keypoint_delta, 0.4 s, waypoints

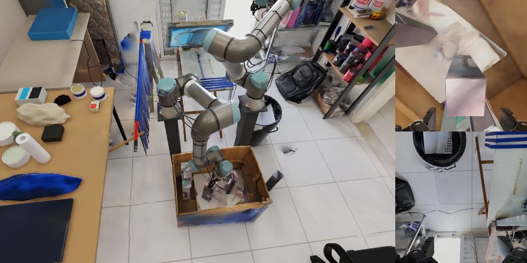R 395 693 1467, -4 88 48, -100 1 -9, 88. L 101 1499 702, -24 96 16, -52 1 -85, 87. Camera 1119, 0 79 61, 100 0 0

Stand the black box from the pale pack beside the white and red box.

L496576505497499495502500503
